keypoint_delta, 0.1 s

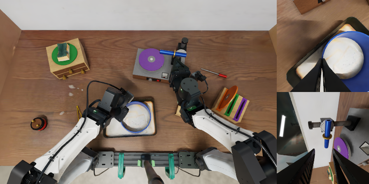R 164 587 340, -8 17 98, -2 98 -17, 44. L -76 718 178, 30 88 37, 78 0 -63, 4. Camera 786, 0 94 34, 100 0 0

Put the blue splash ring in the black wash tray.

R500500500500495501500504500 L499504498496500502503500496
